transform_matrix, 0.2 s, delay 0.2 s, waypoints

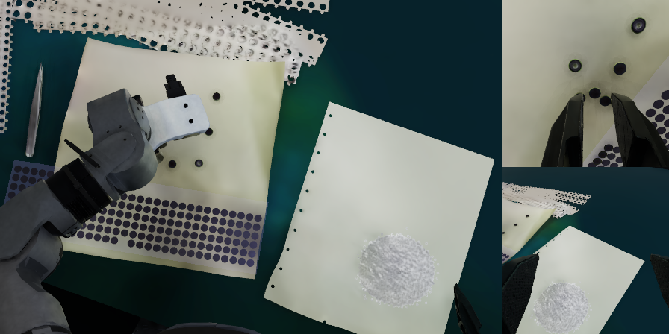R 166 -275 175, 88 40 -26, 40 -92 -6, 82. L 311 126 30, 5 -9 -99, -90 -43 0, 20. Camera 103 -18 960, 21 2 -98, 8 -100 0
right matrix: 0.267 0.396 0.879 0.166 0.050 -0.916 0.398 -0.275 0.962 -0.062 -0.264 0.175; gripper: 0.082
left matrix: 0.423 -0.905 0.045 0.311 -0.900 -0.426 -0.094 0.126 0.104 -0.001 -0.995 0.030; gripper: 0.020

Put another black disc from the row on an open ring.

right matrix: 0.266 0.397 0.879 0.166 0.050 -0.916 0.398 -0.275 0.963 -0.062 -0.264 0.175
left matrix: 0.316 -0.948 0.032 0.286 -0.943 -0.318 -0.103 0.158 0.107 0.002 -0.994 0.029
